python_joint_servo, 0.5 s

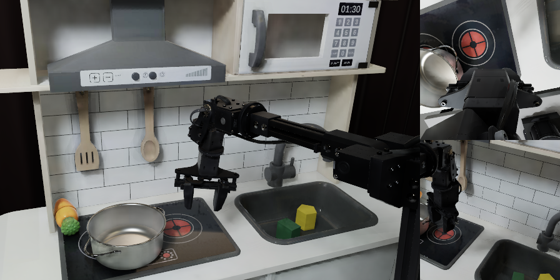R joints 14 6 -2 1 79 33, 331 83 81, 11 5 -99, -33 -94 -9, 36. Camera -199 326 419, 84 -40 -37, -41 -91 4
arm.servo_j([0.242, 0.102, -0.032, 0.019, 1.376, 0.581])
arm.gripper.move(0.036)

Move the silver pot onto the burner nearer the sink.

arm.servo_j([0.389, 0.165, -0.173, -0.008, 1.520, 0.881])
